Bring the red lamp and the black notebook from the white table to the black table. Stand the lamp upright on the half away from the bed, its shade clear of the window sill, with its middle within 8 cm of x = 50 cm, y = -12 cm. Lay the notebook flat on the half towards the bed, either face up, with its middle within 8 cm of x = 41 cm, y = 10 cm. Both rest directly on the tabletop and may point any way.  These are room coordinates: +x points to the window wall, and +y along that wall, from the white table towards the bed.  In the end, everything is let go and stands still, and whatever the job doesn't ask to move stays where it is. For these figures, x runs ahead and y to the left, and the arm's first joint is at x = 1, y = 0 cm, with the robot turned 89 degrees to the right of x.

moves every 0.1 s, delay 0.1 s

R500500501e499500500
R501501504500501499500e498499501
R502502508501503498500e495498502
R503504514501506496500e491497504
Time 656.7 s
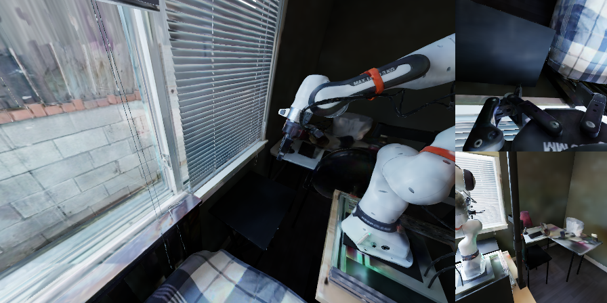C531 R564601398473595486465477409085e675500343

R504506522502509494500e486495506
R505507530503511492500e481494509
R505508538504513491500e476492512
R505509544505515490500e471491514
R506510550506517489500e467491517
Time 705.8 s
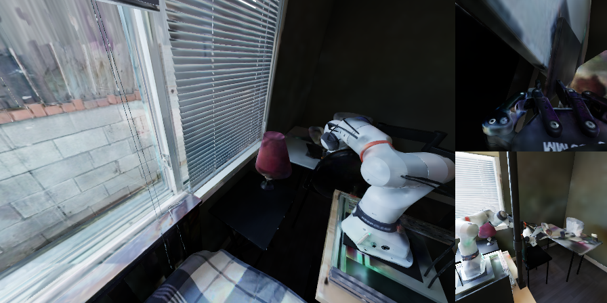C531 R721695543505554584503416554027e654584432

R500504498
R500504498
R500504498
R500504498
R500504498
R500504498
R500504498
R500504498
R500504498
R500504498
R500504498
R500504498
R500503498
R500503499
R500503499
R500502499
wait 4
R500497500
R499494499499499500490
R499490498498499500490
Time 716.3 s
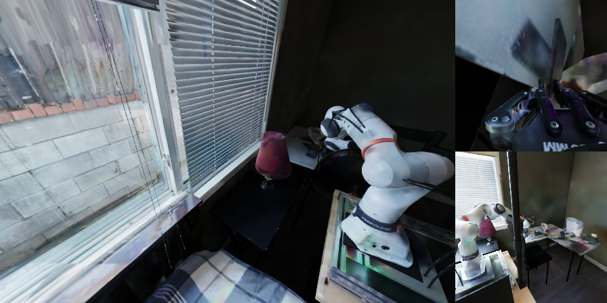C531 R713676545504560580502420560018e648566431

R479480498499496501490
R479475497499496501490
R478472497499497501490
R480466497
R482461498500498502490
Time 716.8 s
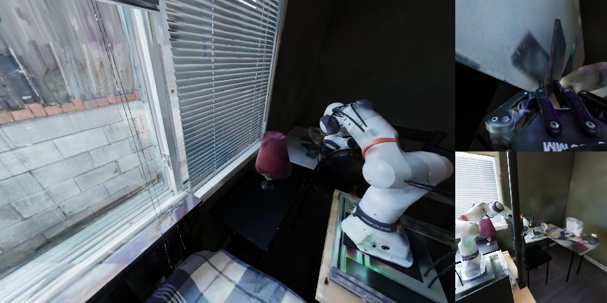C531 R708673544501563578499422563018e645561430

R485454498
R488448498
R490443499503500502490
R491440498504500502485
R492438498505499502487
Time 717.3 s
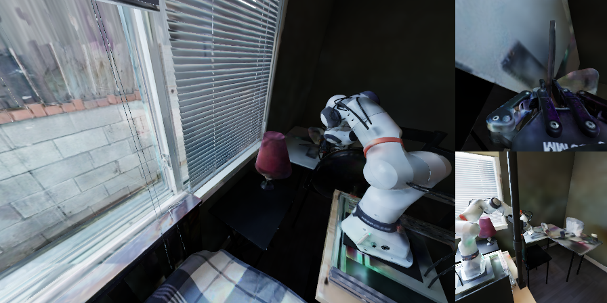C531 R703661544498564577497423564013e643551428

R492436497506499502488
R492434498507498502490
R492433498508497502491
R493447499507498503493
R495458502507498503493
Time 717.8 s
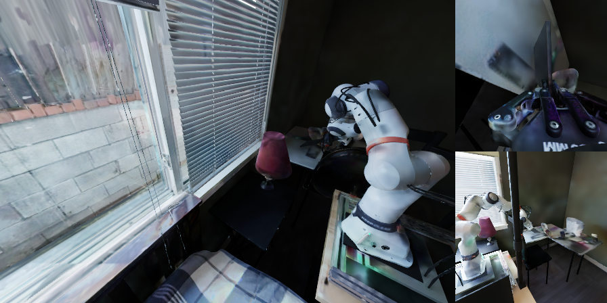C531 R701645542496562578495422562008e641540423

R497467504506499503493
R498473505506499502493
R499474507506500502493
R498474508506500502493
R499475507506500501493
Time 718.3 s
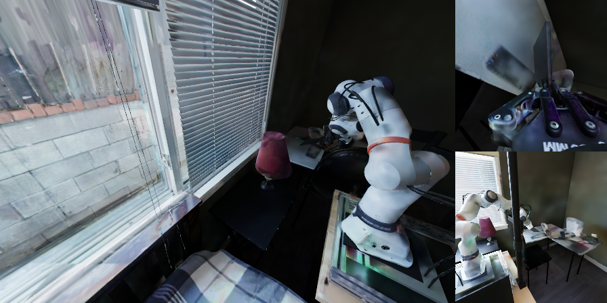C531 R700641541495561579495421561008e642536421

R501481505505500501493
R502489502503500500493
R502497501
R502502500
R501504501
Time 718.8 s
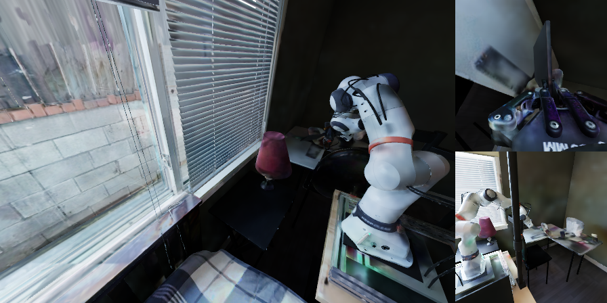C531 R700635543494558582496418557008e642533419

R500504501
R500503502
R500503502
R500503502
R501503502
R501502502
R502502502
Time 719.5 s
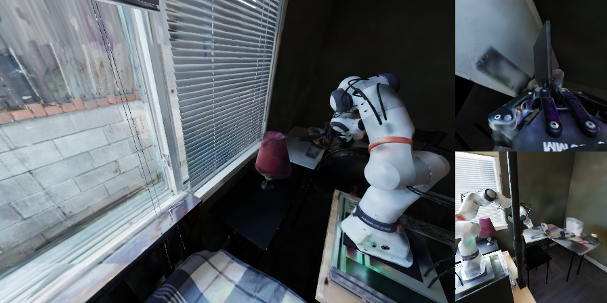C531 R700635542494558581496418557008e643532418

R502501502
R493481495500498500493
R484460488501495500493
R475440480501492500493
R468427472500490501493
R463422464500490502493
R461423458499490503493
R459429454499490504493
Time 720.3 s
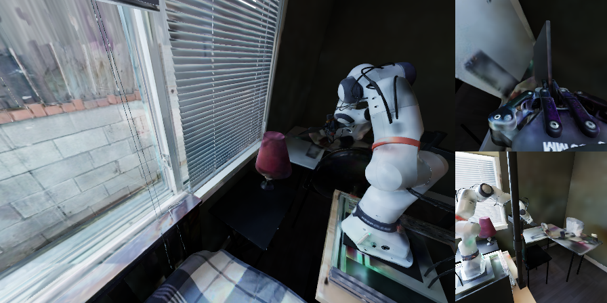C531 R693615540487556582487417555008e643521408

R459434451498490504493
R457439448497491503493
R456442446497491503493
R453445443497491502493
R451448441497491502493
